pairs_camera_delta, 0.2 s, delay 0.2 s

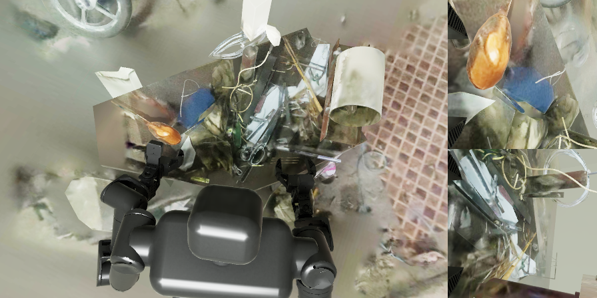R 258 27 1200, -6 -82 57, 100 -5 3, 94. L -210 -5 1222, 17 -52 84, 97 22 -5, 91. Camera 1254, 1 -30 -95

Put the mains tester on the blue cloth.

R: grip=+1 | L: position x=+38 y=-59 z=+3 rotation rx=-12.6 ry=-4.9 rz=+15.4 grip=-71
